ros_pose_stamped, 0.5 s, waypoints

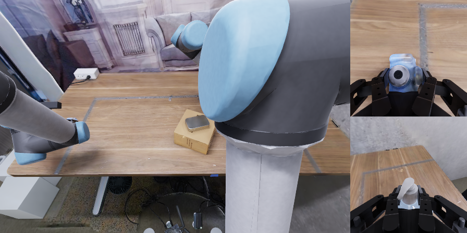R 581 -223 226, -25 -77 -58, -95 30 1, 28. L 547 541 28, 57 1 -82, 1 -100 -1, 57. Camera 23 14 633, 68 1 -73, -1 -100 -2
right_pose: {position: {x: 0.5813, y: -0.2227, z: 0.2255}, orientation: {x: 0.527, y: -0.716, z: 0.265, w: 0.373}}
right_gripper: {position: 0.0282}
left_pose: {position: {x: 0.5468, y: 0.5412, z: 0.0280}, orientation: {x: -0.953, y: -0.004, z: -0.301, w: 0.004}}
left_gripper: {position: 0.0565}

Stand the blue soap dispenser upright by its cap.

right_pose: {position: {x: 0.5832, y: -0.2247, z: 0.2175}, orientation: {x: 0.483, y: -0.662, z: 0.337, w: 0.464}}
right_gripper: {position: 0.0000}
left_pose: {position: {x: 0.5475, y: 0.5408, z: 0.0289}, orientation: {x: -0.953, y: -0.007, z: -0.301, w: 0.004}}
left_gripper: {position: 0.0162}
